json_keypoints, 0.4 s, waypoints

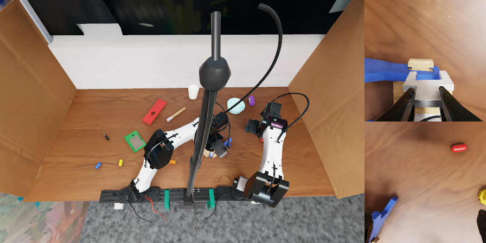R 250 -353 217, 38 -16 -91, -49 -87 -5, 90. L 200 -139 133, -15 -29 -95, -57 80 -15, 19. Camera -184 42 995, 55 -2 -84, -2 -100 1
{"right": {"points": [204.6, -333.7, 326.5, 276.8, -305.0, 219.8, 222.6, -400.6, 214.1]}, "left": {"points": [218.4, -104.7, 246.7, 188.7, -123.5, 130.3, 211.2, -155.0, 136.2]}}

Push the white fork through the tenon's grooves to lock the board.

{"right": {"points": [243.9, -254.6, 293.9, 314.2, -232.3, 184.3, 228.4, -300.8, 171.1]}, "left": {"points": [277.3, -16.7, 298.2, 269.7, -52.1, 183.1, 293.0, -61.3, 187.2]}}
